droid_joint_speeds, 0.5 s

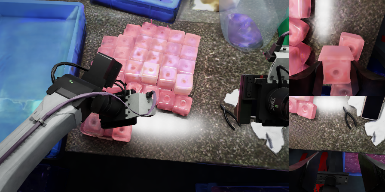R joints -8 77 88 -70 -6 -9, 280 -259 250, 51 2 -86, 5 -100 0, 72. L joints -23 91 71 -54 22 60, 288 73 113, 10 -44 -89, -99 -9 -6, 44. Camera 111 -11 705, 38 2 -92, 6 -100 0

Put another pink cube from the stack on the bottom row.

[0.00, 0.00, 0.00, 0.00, 0.00, 0.00, 0.17, 0.07, -0.01, -0.07, -0.05, 0.06, 0.26, 0.63]
